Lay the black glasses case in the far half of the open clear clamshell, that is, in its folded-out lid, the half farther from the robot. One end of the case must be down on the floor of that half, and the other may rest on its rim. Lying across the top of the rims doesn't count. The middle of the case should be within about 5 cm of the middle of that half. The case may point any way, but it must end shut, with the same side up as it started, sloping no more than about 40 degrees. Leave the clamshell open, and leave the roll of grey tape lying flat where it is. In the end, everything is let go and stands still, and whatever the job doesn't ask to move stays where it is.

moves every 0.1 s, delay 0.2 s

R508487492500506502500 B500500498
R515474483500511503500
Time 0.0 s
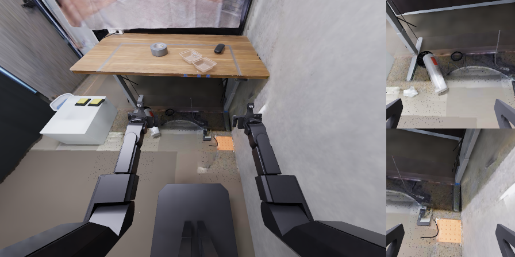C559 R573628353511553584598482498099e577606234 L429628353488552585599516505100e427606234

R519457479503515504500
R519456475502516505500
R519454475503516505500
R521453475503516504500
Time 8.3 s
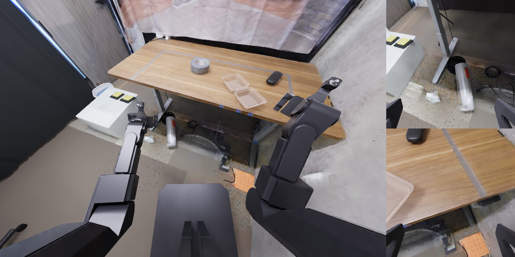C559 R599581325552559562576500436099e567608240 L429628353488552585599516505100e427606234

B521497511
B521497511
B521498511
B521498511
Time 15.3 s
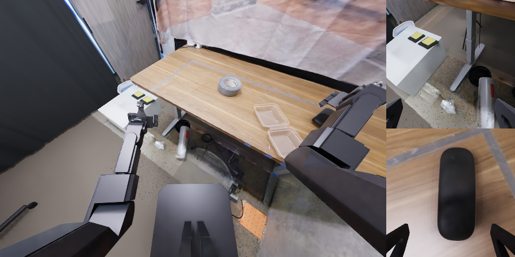C559 R664598338546583531557500418088e597588265 L429628353488552585599516505100e427606234

R511497499e501496507
R506497499
R503499500
R503499499
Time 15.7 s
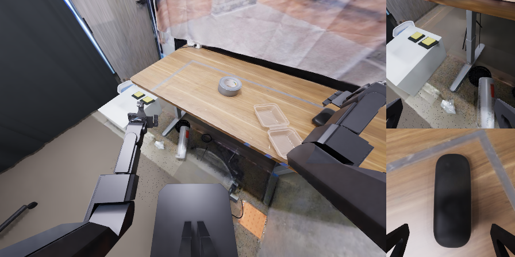C559 R667597337546583531556500417088e597587266 L429628353488552585599516505100e427606234

R503498499
R503498499
R502498500
R502499500
R502499499
hold
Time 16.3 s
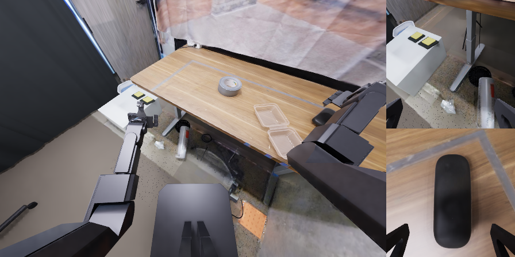C559 R667597338546584531556500417088e597587267 L429628353488552585599516505100e427606234

R502498499
R502499499
R501499500
R501499500
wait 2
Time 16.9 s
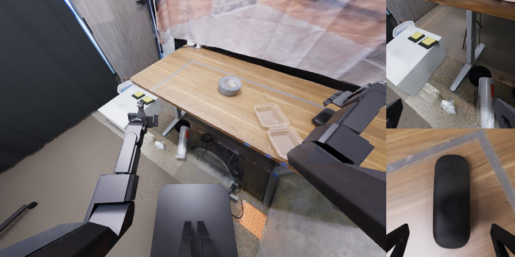C559 R668598338545584530556500417088e599585268 L429628353488552585599516505100e427606234

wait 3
R508510504498501503500
R516520508496501506500
R518529509495501507500
R516535507495500507500
R507532505496499506500
R502527502497500504500
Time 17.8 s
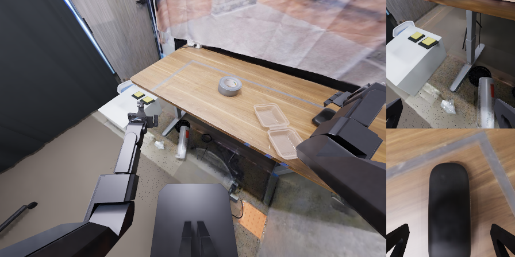C559 R675606341541588526555499416088e603580271 L429628353488552585599516505100e427606234

R501523503498500503500
R501519502499500503500
R501514500
R500508499
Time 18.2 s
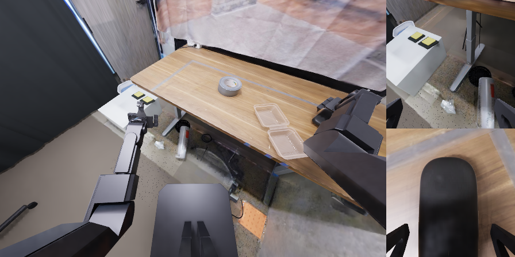C559 R676614342539589524555499417088e605577272 L429628353488552585599516505100e427606234

R499506500
R499503501500500501460
R499502500500500501460
R500500500501500500460
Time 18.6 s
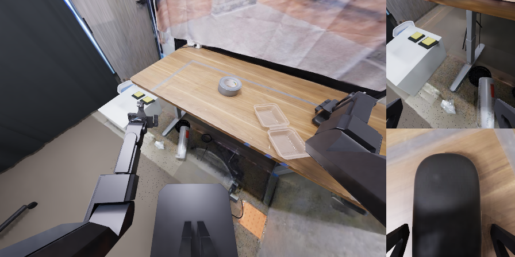C559 R676616342538590524555499417068e606577272 L429628353488552585599516505100e427606234

R500500500501500500460
R500500500500501500460
R500501499500501500460
R500491500
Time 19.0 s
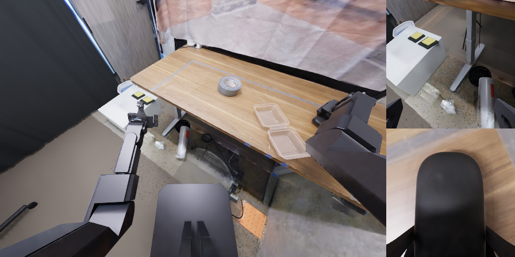C559 R676616342538590524555499416064e606577272 L429628353488552585599516505100e427606234

R500482501
R501469502501499499490
R503458503503497498490
R505452504505494496490
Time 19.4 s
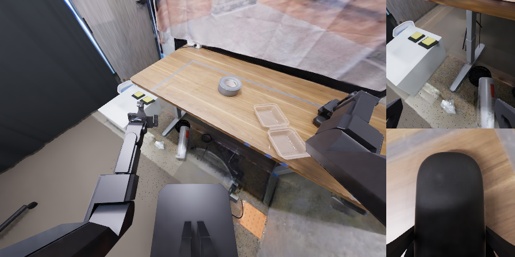C559 R675613341535591522555500416064e606577272 L429628353488552585599516505100e427606234

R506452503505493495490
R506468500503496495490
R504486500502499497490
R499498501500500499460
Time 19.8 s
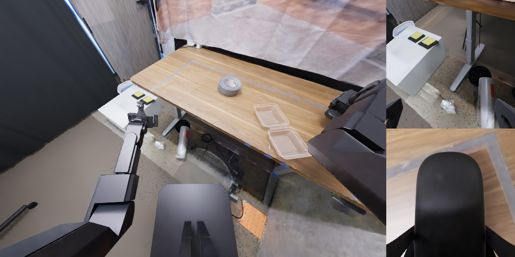C559 R677598342536588530561502421060e607576272 L429628353488552585599516505100e427606234

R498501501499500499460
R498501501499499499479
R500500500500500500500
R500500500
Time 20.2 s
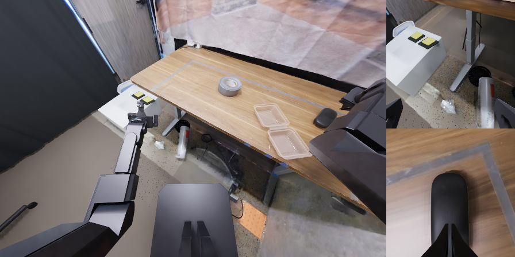C559 R677597342536588530562502421000e608576271 L429628353488552585599516505100e427606234

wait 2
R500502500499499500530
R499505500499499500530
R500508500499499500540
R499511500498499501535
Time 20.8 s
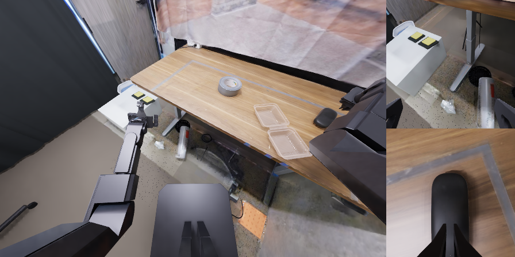C559 R677597342536588531562502421031e608576271 L429628353488552585599516505100e427606234

R498515500498499501540
R499517499498499501536
R498518499497499501521
R498521498497499501507
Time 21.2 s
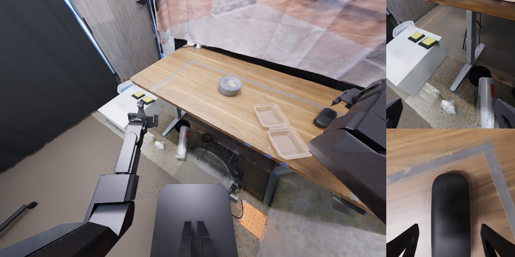C559 R677600343536588530562502422083e608576271 L429628353488552585599516505100e427606234

R499525498497499501500
R498527497
R498523495497500502500
R498520496
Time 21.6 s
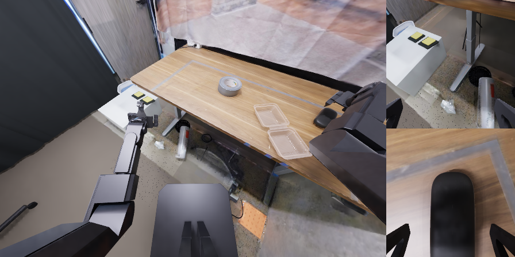C559 R677606344536589530563501422086e608576271 L429628353488552585599516505100e427606234

R499518497
R498518496
R498517496
R498516496
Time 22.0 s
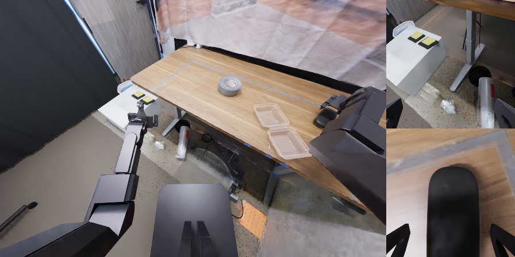C559 R677610344536589530563500423086e608576271 L429628353488552585599516505100e427606234

R498516496
R498516496
R498514495
R498512495
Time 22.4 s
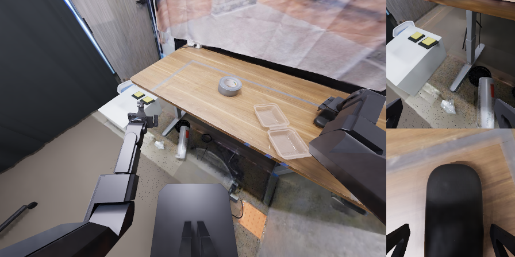C559 R677612344536589529563500423086e608576271 L429628353488552585599516505100e427606234

R499511496
R499510496499500501460
R499509496499500501460
R499508496499500501460
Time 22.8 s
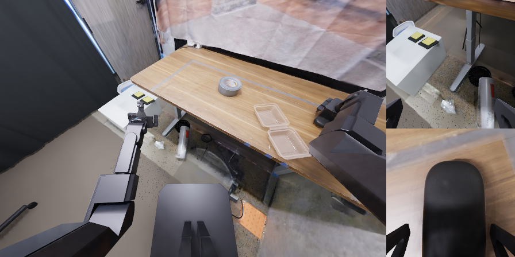C559 R677614344535589529564500423072e608576270 L429628353488552585599516505100e427606234

R499507496499500501460
R499507496499500501460
R499507496499500501460
R499507496
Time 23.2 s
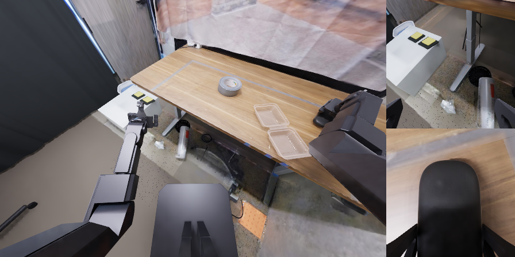C559 R677614344535589529563500423064e608576270 L429628353488552585599516505100e427606234

R499507496
R499507496
R499507496
R499507497
R498507497
R498507497
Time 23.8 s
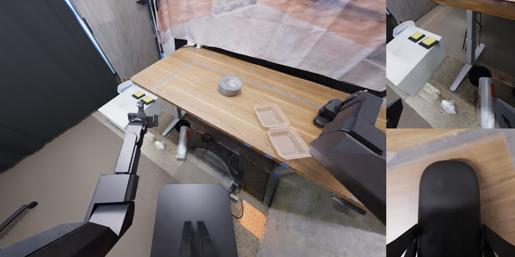C559 R677614343536589530563500423064e608576270 L429628353488552585599516505100e427606234

R498507497
R498507497
R498506498
R498506497
R498506498
R498506498
R498506498
R498506498
R498506498
R498506498
R498506498
R498506498499500501514
R498506498499500501513
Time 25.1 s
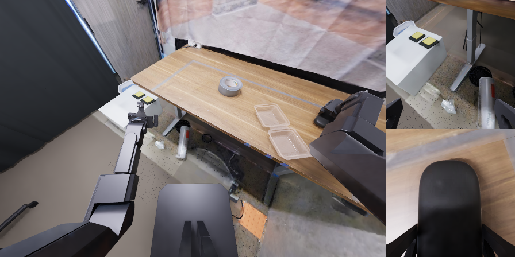C559 R678614343536589529563500423064e608576270 L429628353488552585599516505100e427606234

R498506498499500501512
R499497502
R500492506
R500492506
